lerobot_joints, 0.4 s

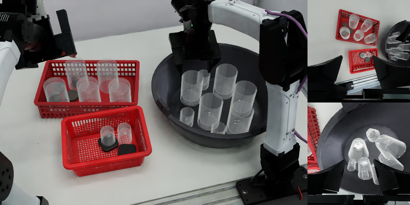R joints 19 104 90 -59 8 22, 361 -194 134, 33 -4 -94, -9 -100 1, 83. L joints -19 74 90 -58 -1 -18, 304 190 305, 70 -23 -68, -11 -97 22, 91. Camera -434 140 885, 67 -18 -72, -26 -97 0
{"right_j1.pos": 18.5, "right_j2.pos": 103.6, "right_j3.pos": 90.3, "right_j4.pos": -59.1, "right_j5.pos": 7.7, "right_j6.pos": 22.1, "right_grip.pos": 92, "left_j1.pos": -19.2, "left_j2.pos": 73.6, "left_j3.pos": 89.6, "left_j4.pos": -58.0, "left_j5.pos": -0.7, "left_j6.pos": -17.7, "left_grip.pos": 100}

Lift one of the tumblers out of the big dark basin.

{"right_j1.pos": 18.7, "right_j2.pos": 104.4, "right_j3.pos": 84.9, "right_j4.pos": -53.0, "right_j5.pos": 7.6, "right_j6.pos": 21.9, "right_grip.pos": 90, "left_j1.pos": -19.2, "left_j2.pos": 73.6, "left_j3.pos": 89.6, "left_j4.pos": -58.0, "left_j5.pos": -0.7, "left_j6.pos": -17.7, "left_grip.pos": 100}
